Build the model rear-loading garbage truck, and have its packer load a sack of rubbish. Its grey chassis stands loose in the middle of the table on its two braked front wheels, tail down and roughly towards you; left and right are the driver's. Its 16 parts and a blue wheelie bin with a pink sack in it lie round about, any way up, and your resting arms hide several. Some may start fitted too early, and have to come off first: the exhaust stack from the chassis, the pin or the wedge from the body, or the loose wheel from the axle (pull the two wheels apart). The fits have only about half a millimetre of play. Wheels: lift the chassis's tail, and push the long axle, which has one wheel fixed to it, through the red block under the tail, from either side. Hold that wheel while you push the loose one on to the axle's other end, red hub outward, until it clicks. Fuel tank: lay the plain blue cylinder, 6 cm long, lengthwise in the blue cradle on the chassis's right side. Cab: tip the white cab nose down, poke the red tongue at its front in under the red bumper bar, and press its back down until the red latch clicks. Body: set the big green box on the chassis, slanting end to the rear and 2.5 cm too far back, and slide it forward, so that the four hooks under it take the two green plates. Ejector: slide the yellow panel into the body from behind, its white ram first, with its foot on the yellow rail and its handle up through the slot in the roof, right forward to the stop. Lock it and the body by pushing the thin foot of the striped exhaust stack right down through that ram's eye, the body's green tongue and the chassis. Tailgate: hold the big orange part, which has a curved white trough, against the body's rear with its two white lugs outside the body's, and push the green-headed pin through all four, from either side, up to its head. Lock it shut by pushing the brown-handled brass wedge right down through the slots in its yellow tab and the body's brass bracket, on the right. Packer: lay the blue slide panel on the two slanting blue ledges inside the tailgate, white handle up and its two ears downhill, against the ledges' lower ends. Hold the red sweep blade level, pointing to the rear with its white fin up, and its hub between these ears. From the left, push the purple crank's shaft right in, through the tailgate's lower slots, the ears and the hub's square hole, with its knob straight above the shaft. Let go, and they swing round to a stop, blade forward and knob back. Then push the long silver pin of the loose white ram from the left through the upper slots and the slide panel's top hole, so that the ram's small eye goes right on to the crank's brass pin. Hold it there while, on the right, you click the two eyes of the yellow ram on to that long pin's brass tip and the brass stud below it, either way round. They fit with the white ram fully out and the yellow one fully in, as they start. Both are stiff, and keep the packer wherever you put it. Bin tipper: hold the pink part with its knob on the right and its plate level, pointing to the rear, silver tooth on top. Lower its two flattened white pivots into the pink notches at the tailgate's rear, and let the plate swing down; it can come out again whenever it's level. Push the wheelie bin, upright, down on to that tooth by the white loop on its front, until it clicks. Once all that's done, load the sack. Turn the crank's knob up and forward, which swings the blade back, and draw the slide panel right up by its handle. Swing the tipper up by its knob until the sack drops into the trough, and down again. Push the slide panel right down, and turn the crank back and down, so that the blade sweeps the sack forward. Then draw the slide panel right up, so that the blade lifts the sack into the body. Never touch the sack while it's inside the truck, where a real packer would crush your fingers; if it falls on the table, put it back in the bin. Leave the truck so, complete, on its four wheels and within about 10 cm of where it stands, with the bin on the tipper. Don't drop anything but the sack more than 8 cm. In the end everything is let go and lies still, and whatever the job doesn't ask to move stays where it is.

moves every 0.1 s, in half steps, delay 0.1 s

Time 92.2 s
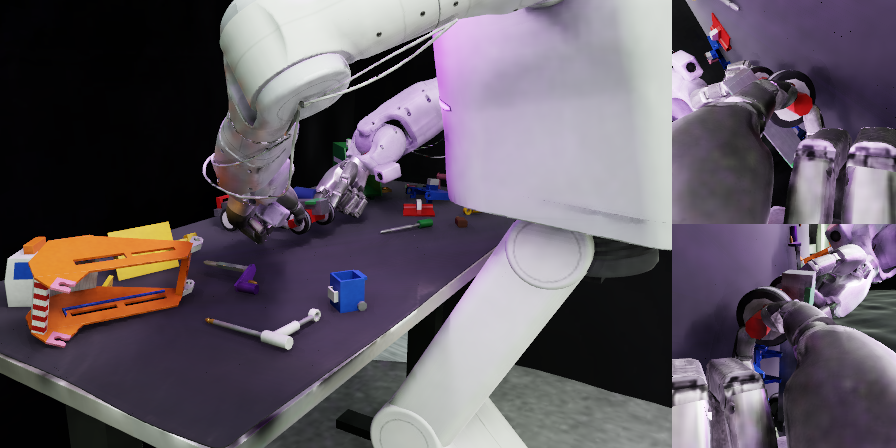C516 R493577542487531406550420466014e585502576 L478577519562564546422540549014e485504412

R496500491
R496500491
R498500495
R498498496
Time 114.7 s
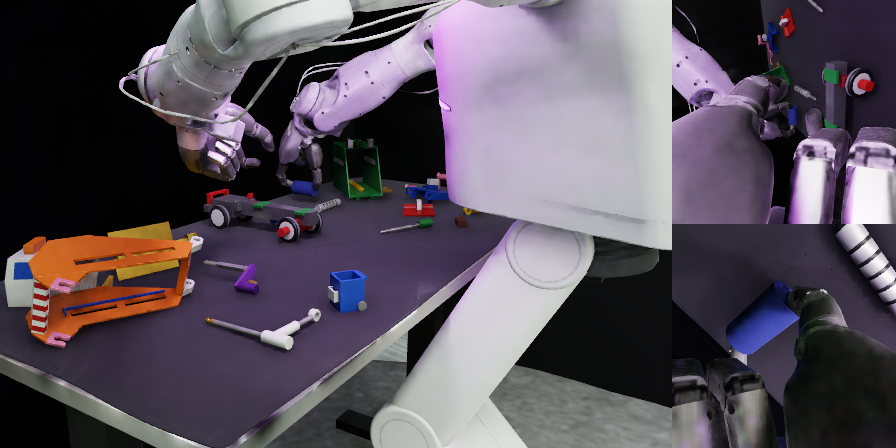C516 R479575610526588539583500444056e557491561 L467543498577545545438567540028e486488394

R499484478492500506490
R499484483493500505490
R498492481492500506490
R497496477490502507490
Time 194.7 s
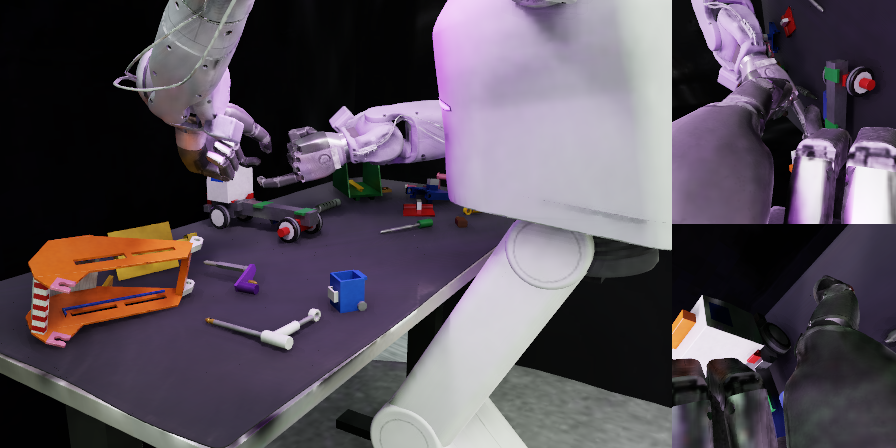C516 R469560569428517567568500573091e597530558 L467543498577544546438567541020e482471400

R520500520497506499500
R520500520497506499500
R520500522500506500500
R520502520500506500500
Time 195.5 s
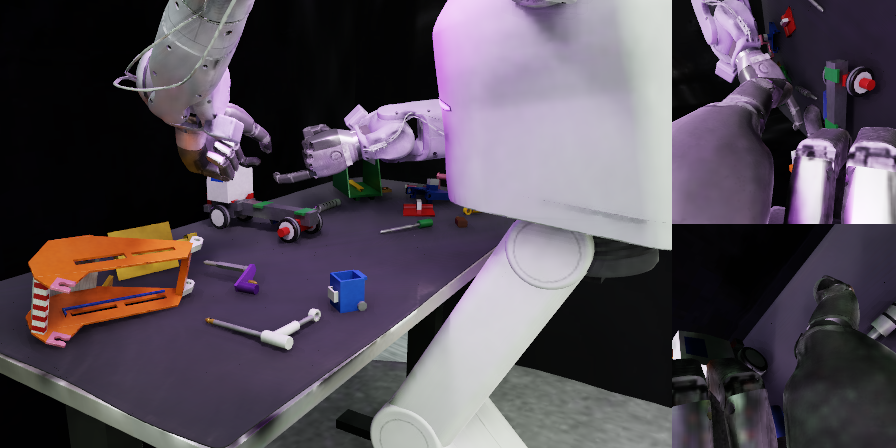C516 R477560577435519573575501566091e604529559 L467543498577544546438567541020e482471400

R520500522499506498500
R520500522499506498500
R520500522497506499500
R517500519497506499500
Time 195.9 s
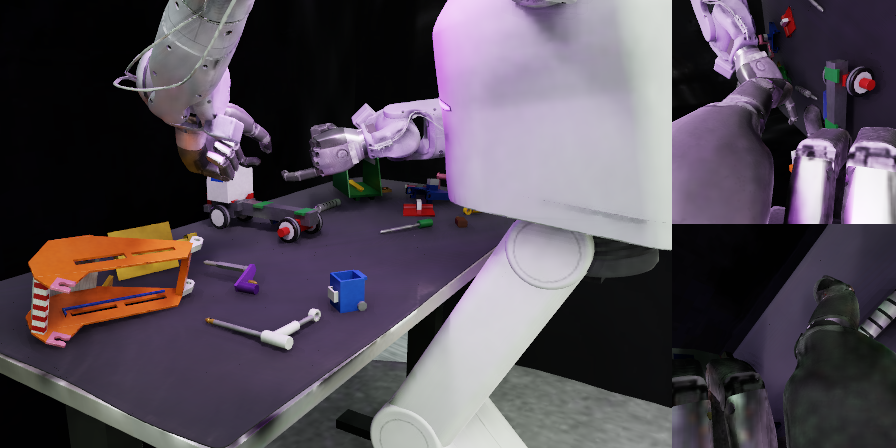C516 R481559582438520576578501563091e607529560 L467543498577544546438567541020e482471400

R518500521500506500500
R520500520500506500500
R520500520499508498500
R520500520499508498500
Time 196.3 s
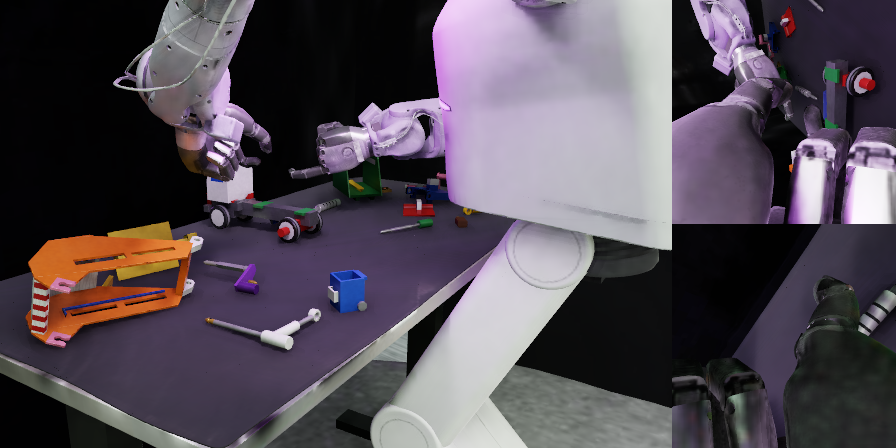C516 R485559586442521579581501559091e610528561 L467543498577544546438567541020e482471400

R520500520500506500500
R520502522500506500500
R520500522499506498500
R518500521499506498500
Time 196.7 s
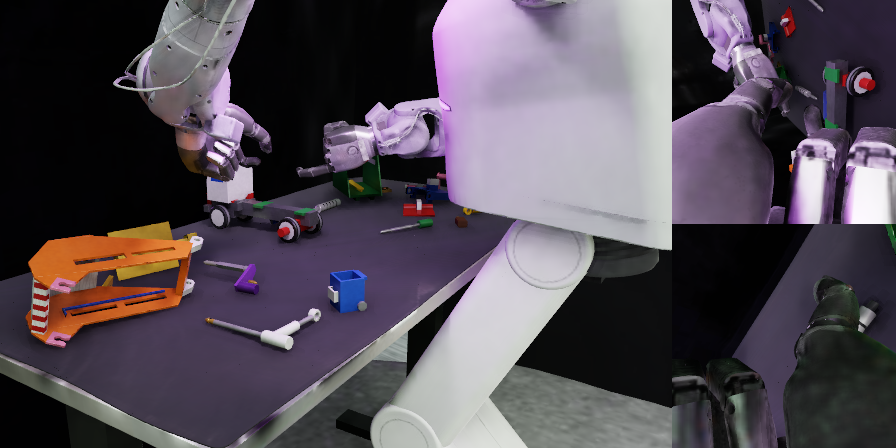C516 R489559591446521582583501555091e612528562 L467543498577544546438567541020e482471400

R518500521500506500500
R520500520498506501500
R520500520497506499500
R520500520499506498500
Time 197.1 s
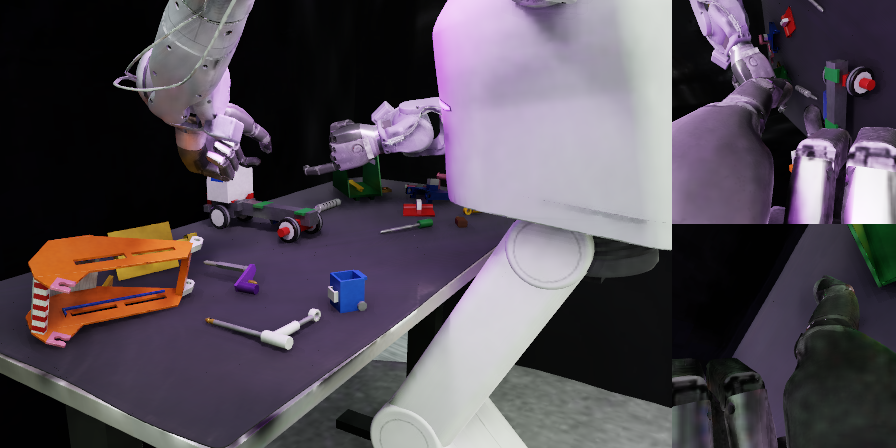C516 R493559595450522584586501551091e615527562 L467543498577544546438567541021e482471400

R520500520500508500500
R520500520500508500500
R520500520499506498500
R518500521499506498500
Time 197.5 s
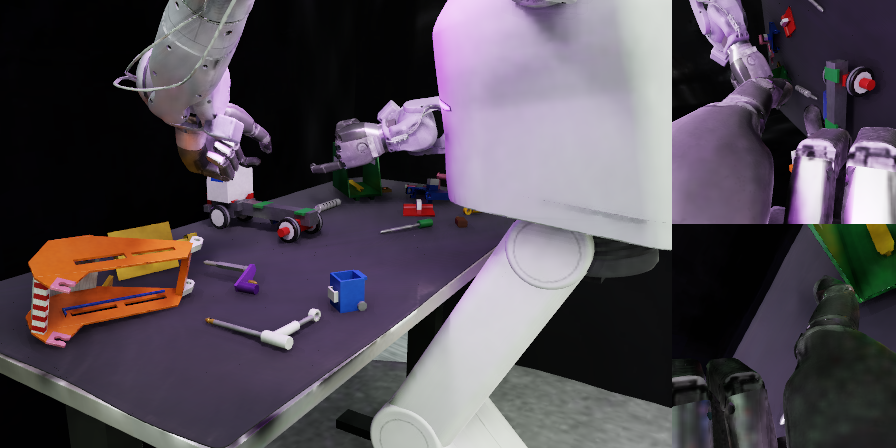C516 R497559599454523586588501547091e617526563 L467543498577544546438567541021e482471400

R518498521500506500500
R520498520498506501500
R520500520497506499500
R520500520499506498500
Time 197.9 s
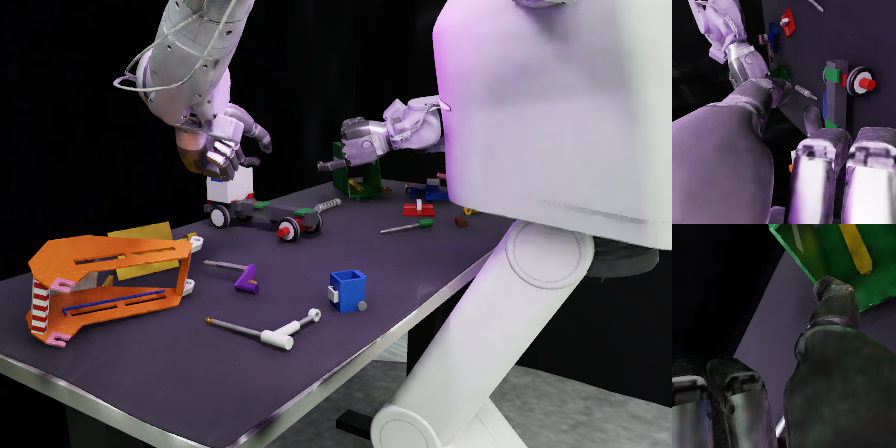C516 R501559603458524588590501543091e620525563 L467543498577544546438567541021e482471400

R520500522500506500500
R520500522500506500500
R520500520499506498500
R517500519499506498500
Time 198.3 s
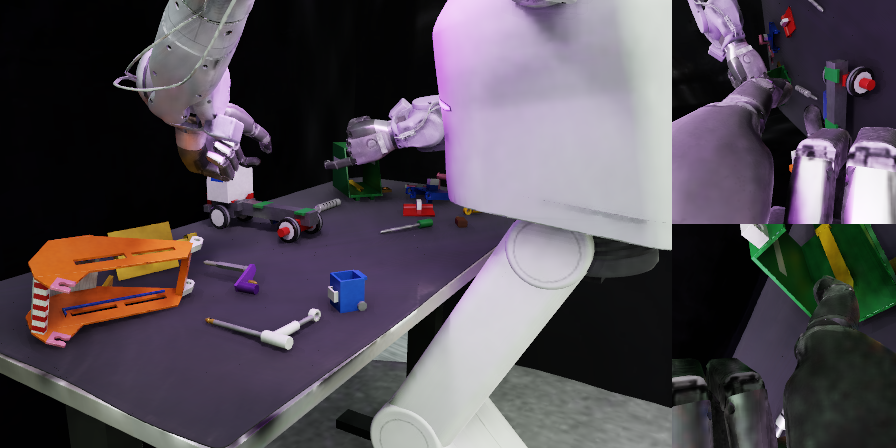C516 R505559608463524590592501538091e622525564 L467543498577544546438567541021e482471400

R509500511e504504494
R510500509500504500500
R513502510500504500500
R513500514500504500500
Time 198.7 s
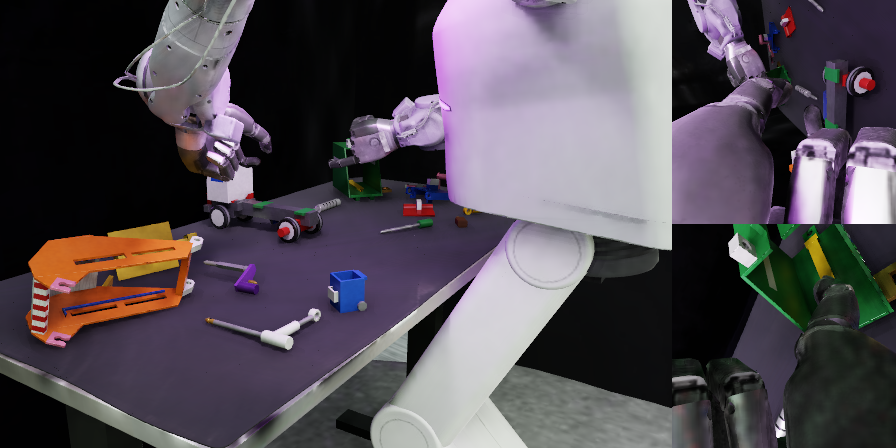C516 R508559610466524591594500535091e623525563 L467543498577544546438567541021e482471400

R513500514497504499500
R512500512497504499500
R509500509
R509500509500504500500
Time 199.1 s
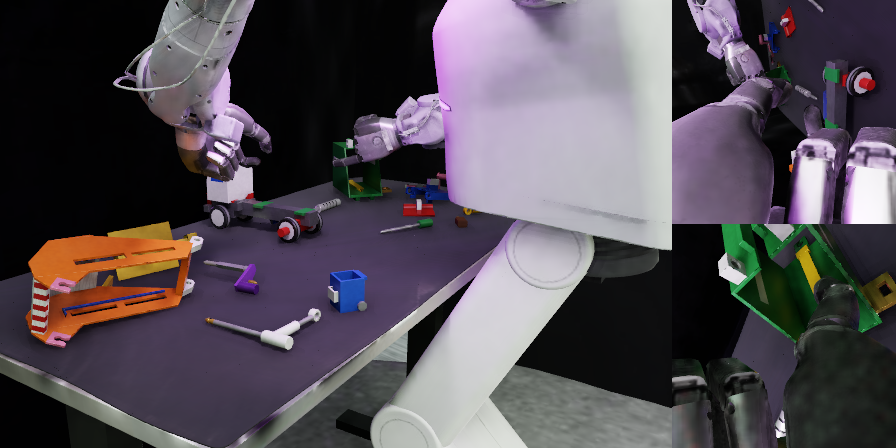C516 R510558613468525591594501533091e624524563 L467543498577544546438567541021e482471400

R509500509
R508500508
R507500506500502500500
R506500504
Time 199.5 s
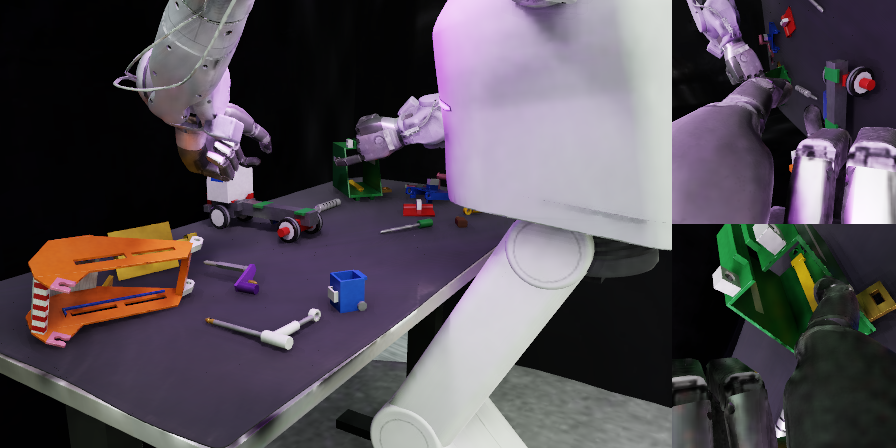C516 R512558615470525592595501531091e625524564 L467543498577544546438567541021e482471400

R504500505
R505500507500502500500
R505500507
R504500505
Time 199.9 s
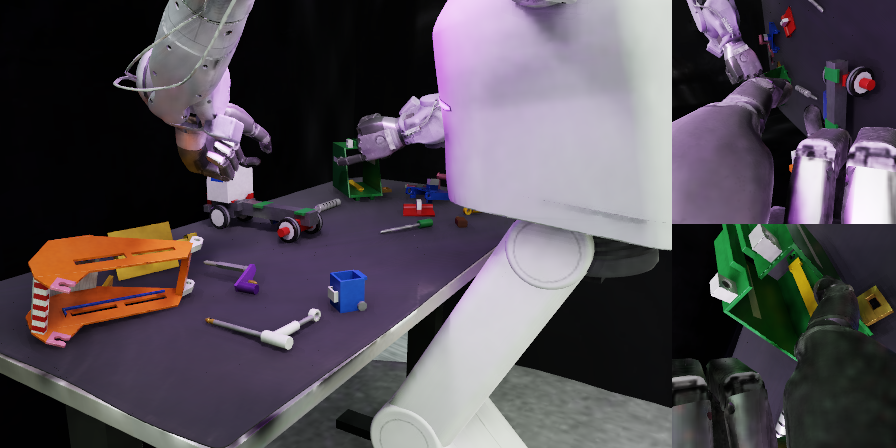C516 R513558616471525592595501530091e625524564 L467543498577544546438567541021e482471400

R504500505499502498500
R506500504
R507500506
R505500507500502500500
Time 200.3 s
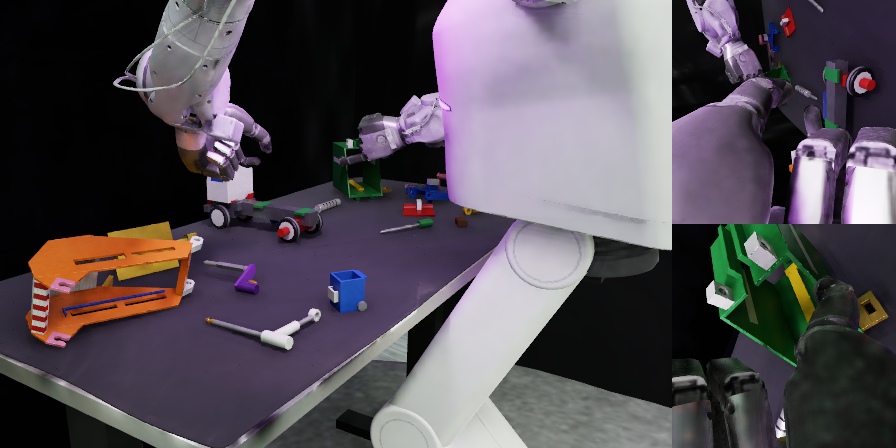C516 R514558617472526593596500529091e626523564 L467543498577544546438567541021e482471400

R504500505
R504500505
hold
hold
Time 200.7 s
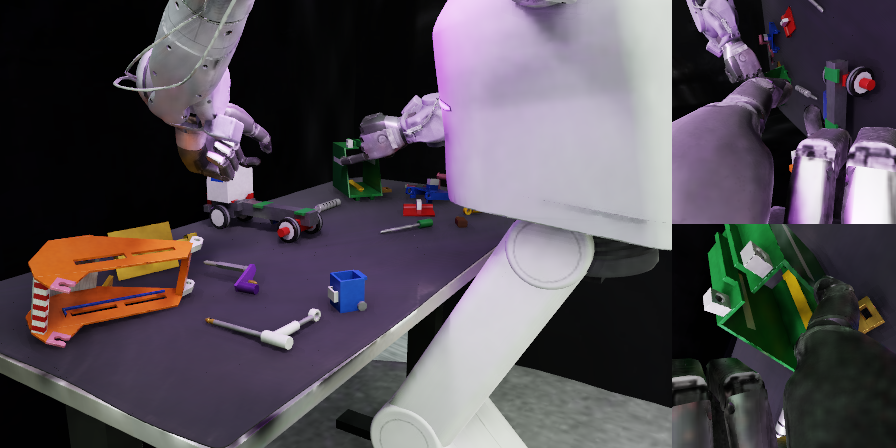C516 R515558618473526593596500528091e626523564 L467543498577544546438567541021e482471400

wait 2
R499502503
R498502505
R498502505
R498502505
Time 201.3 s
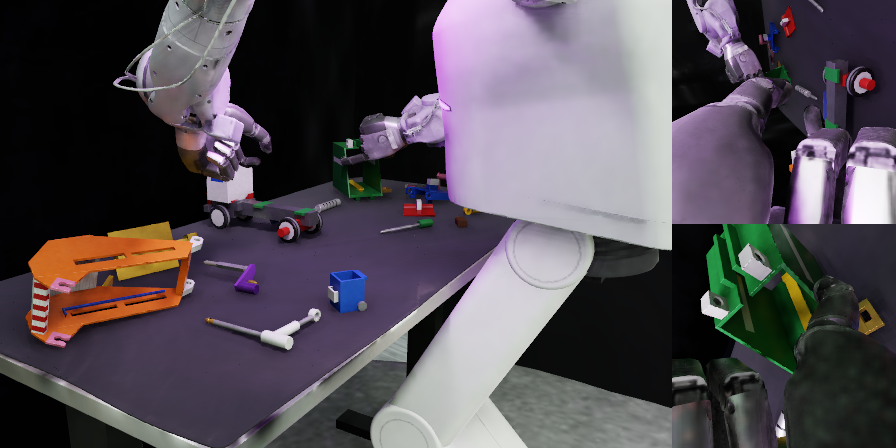C516 R515559619473526593596500528091e626523564 L467543498577544546438567541021e482471400

R498500505
R498500505
R498502505
R496502506
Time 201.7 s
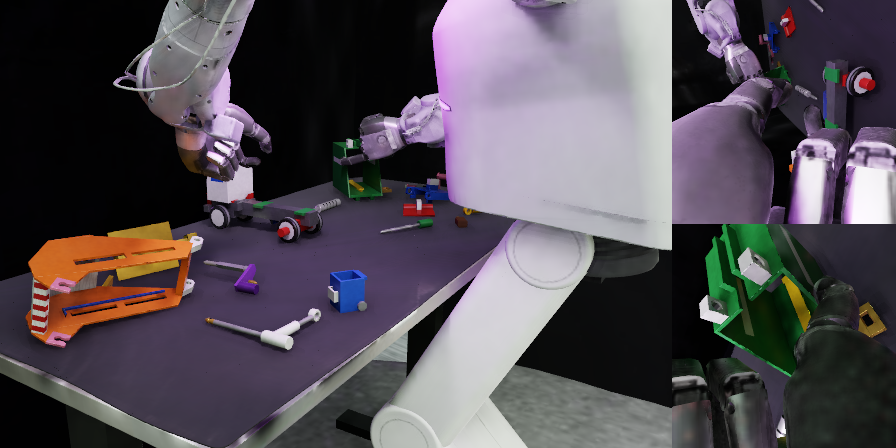C516 R514559620473526593596500528091e625523564 L467543498577544546438567541021e482471400

R496502506
R498500505
R498500505
R498502505
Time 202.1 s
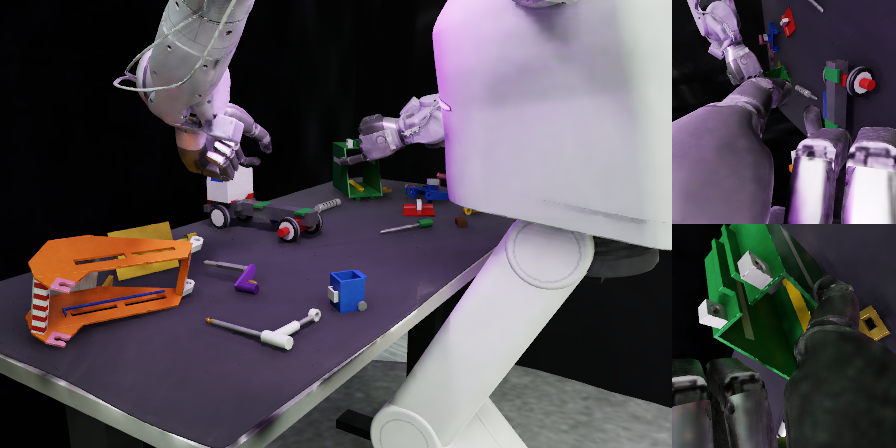C516 R514559622473526593596500528091e624523564 L467543498577544546438567541021e482471400

R498502505
R496502506
R498502505
R498502505
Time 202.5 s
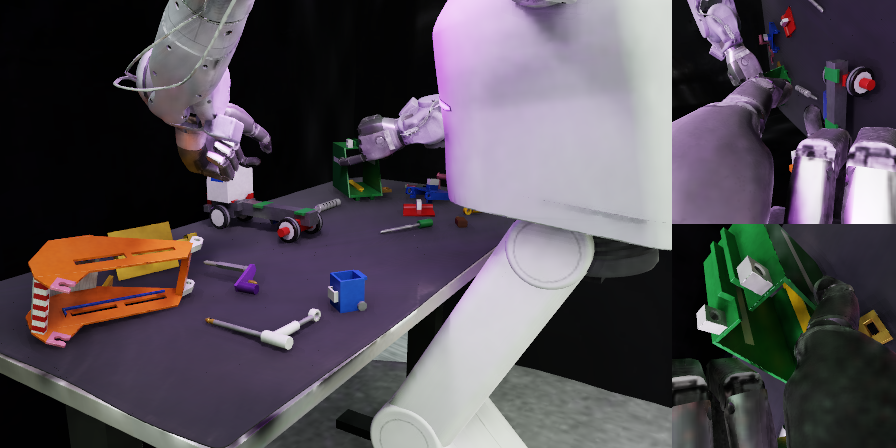C516 R514560623473526593596500528091e624523565 L467543498577544546438567541021e482471400

R498502505
R496500506
R496502506
R497502503
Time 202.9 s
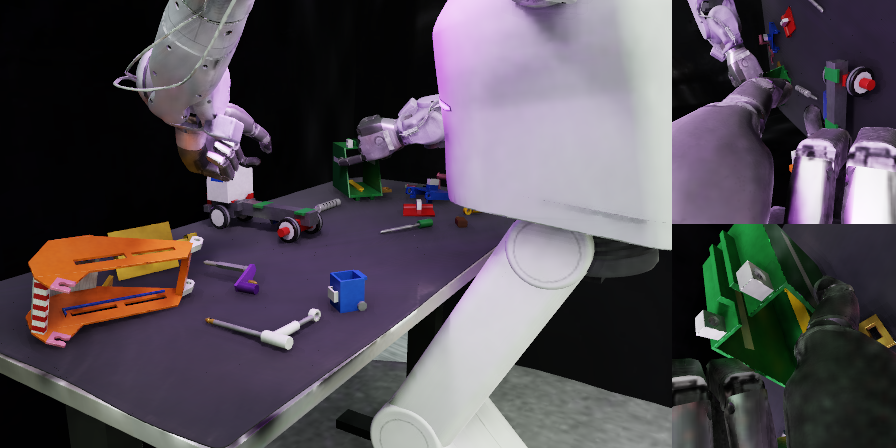C516 R513560624473526593596500528091e623523565 L467543498577544546438567541021e482471400

R497502503
R498500505
R498500505
R498502505
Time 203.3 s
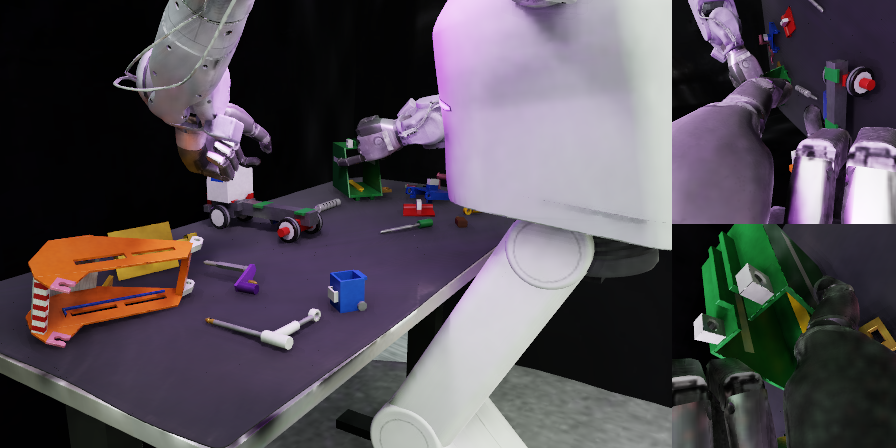C516 R513560626473526593596500528091e622523565 L467543498577544546438567541021e482471400

R498502505
R496502506
R495502504
R498500501
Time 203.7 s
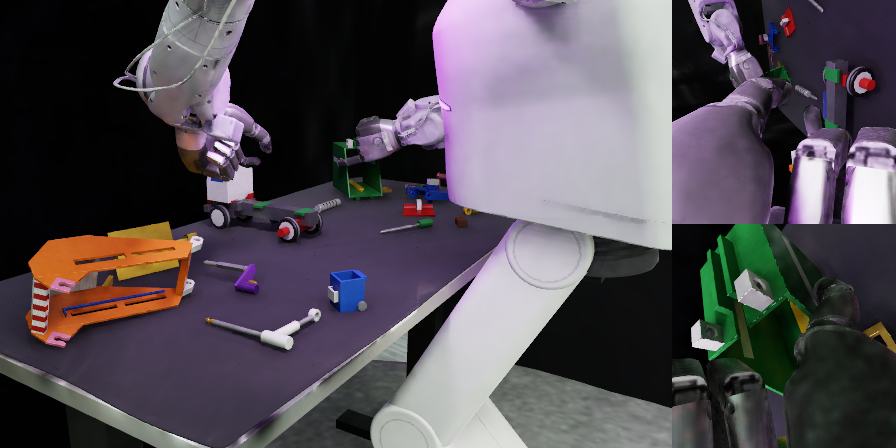C516 R512561627473526593596500528091e621523565 L467543498577544546438567541021e482471400

hold
hold
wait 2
R500500500500502500460
R500500500500502500460
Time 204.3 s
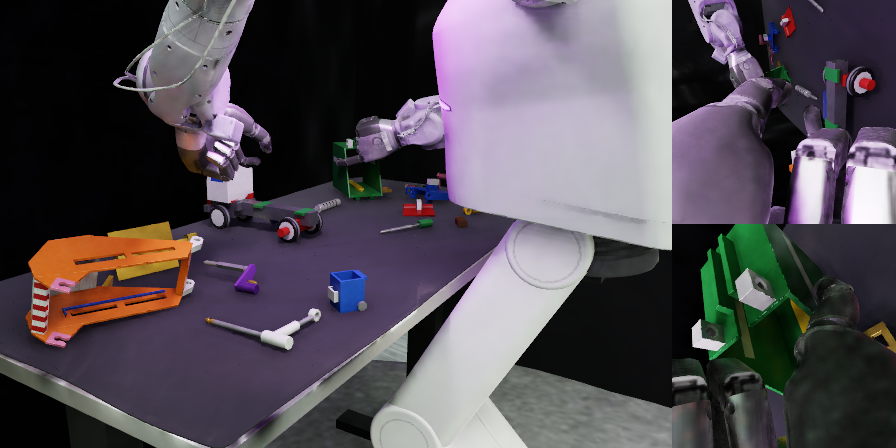C516 R512561627473526593596500528082e621523565 L467543498577544546438567541021e482471400

R500500500500500500460
R500500500500500500460
R500500500500500500460
hold
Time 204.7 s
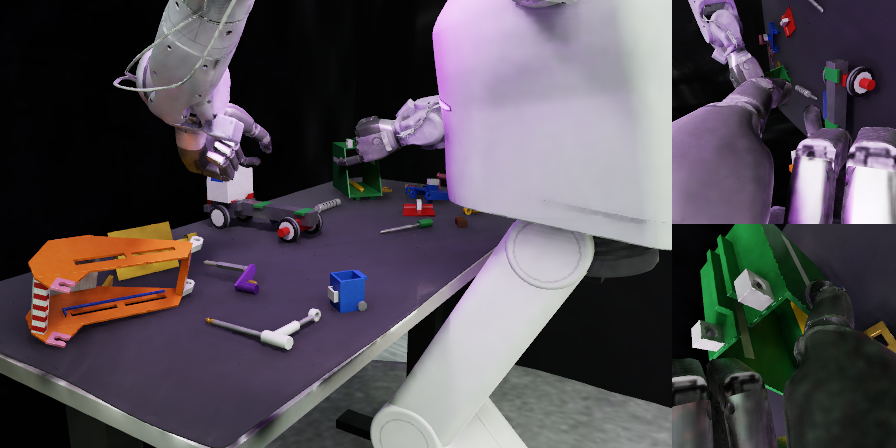C516 R512561627473526593596500528082e622523565 L467543498577544546438567541021e482471400

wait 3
R500480500
R500460500
R490450472500494500490
R480448441500488500490
R484468450501488502490
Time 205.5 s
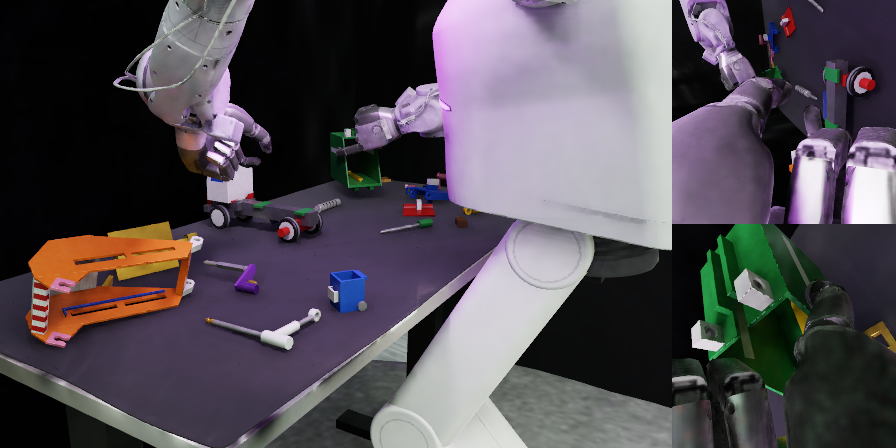C516 R510551620469526591595500532082e623522566 L467543498577544546438567541021e482471400

R492488471500492500490
R491494475500494500490
R490492474500494500490
R490492474500494500490
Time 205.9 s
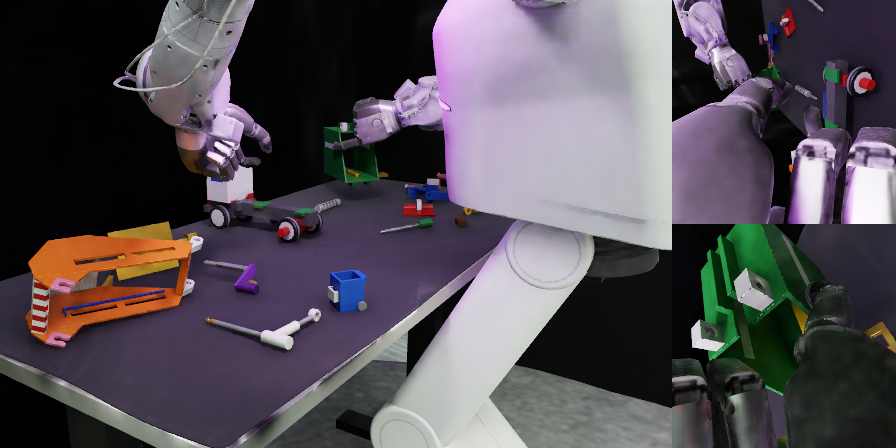C516 R508549615465526590593500537082e624521567 L467543498577544546438567541021e482471400

R491492475500494500490
R493492475502494499490
R494494481
R494494481501496502490
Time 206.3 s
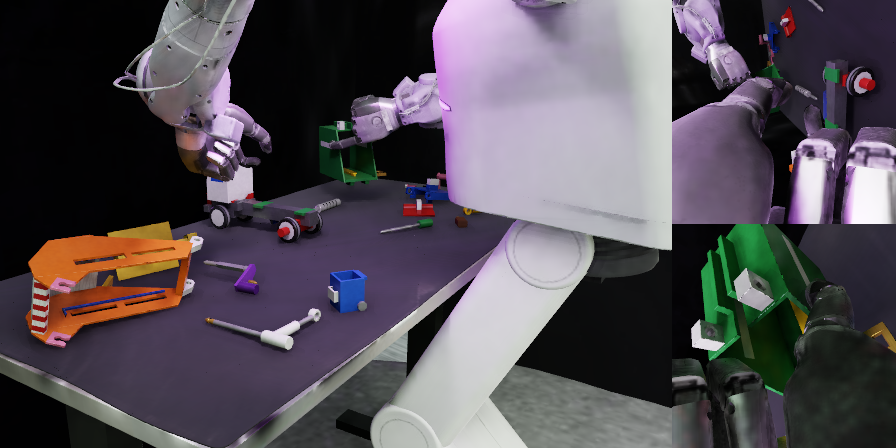C516 R507548609461526588591500541082e625521566 L467543498577544546438567541021e482471400

R491492475501494502490
R490494474500494500490
R490494474500494500490
R490494474500494500490
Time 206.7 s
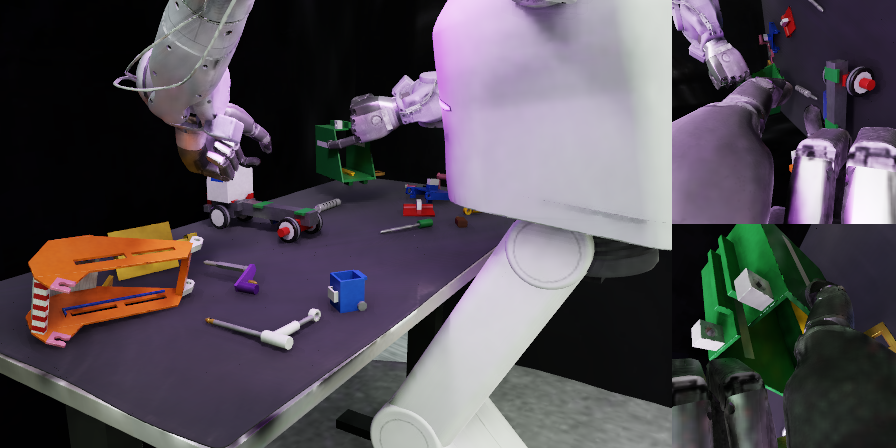C516 R505547604457526587590500544082e625521566 L467543498577544546438567541021e482471400

R490494474500494500490
R490492474500494500490
R493494479e500490509
R493496479501494502490e500490509
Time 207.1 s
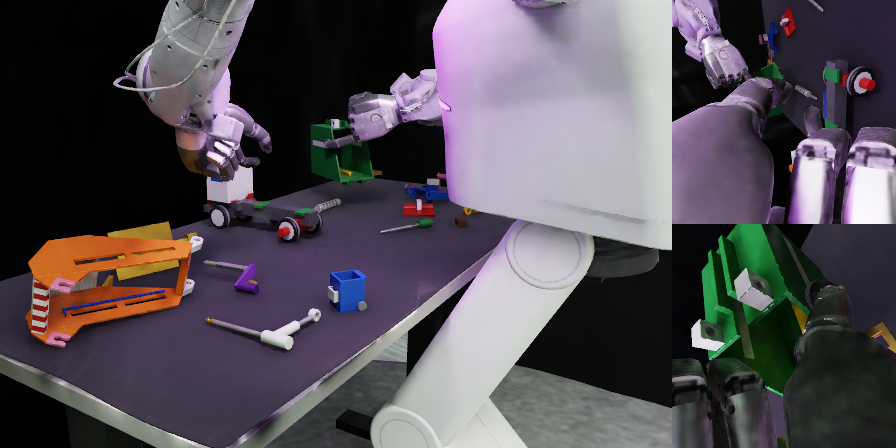C516 R503546598454526585588500548082e625521566 L467543498577544546438567541021e482471400

R493492479501494502490
R490494474500494500490
R490496474502494499490
R490494474502494499490
